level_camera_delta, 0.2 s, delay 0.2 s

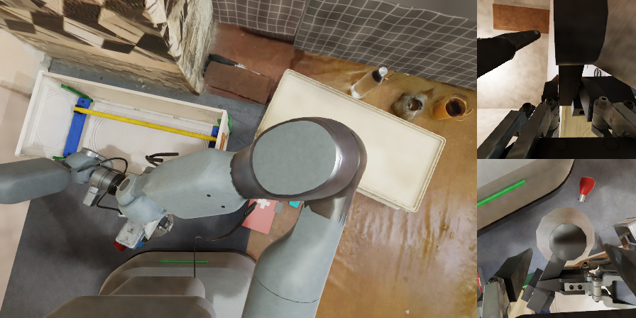R -271 796 -115, -27 92 -28, -89 -12 44, 81. L -230 838 -88, 88 12 -45, -16 99 -5, 20. Camera 1137, -2 100 9, 100 2 0

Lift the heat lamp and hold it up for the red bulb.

R496514496500501500499 L500500500500500500480
